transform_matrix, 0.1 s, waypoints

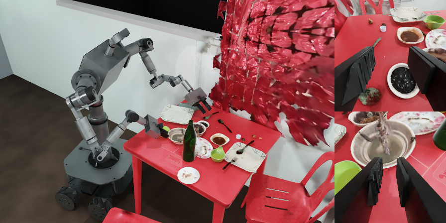R 390 -104 79, 61 42 -67, 49 -87 -10, 19. L 579 197 119, 77 -38 -52, -44 -90 0, 47. Camera 893 -1480 1259, -28 78 -56, 94 34 0
right matrix: 0.625 0.487 0.610 0.390 0.264 -0.867 0.422 -0.104 0.735 -0.103 -0.670 0.079; gripper: 0.019
left matrix: 0.465 -0.442 0.767 0.579 -0.230 -0.897 -0.378 0.197 0.855 0.000 -0.519 0.119; gripper: 0.047

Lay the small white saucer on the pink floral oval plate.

right matrix: 0.473 0.574 0.669 0.422 0.517 -0.795 0.316 -0.159 0.713 0.196 -0.673 0.071
left matrix: 0.466 -0.439 0.768 0.580 -0.229 -0.899 -0.374 0.197 0.855 -0.002 -0.519 0.119; gripper: 0.048
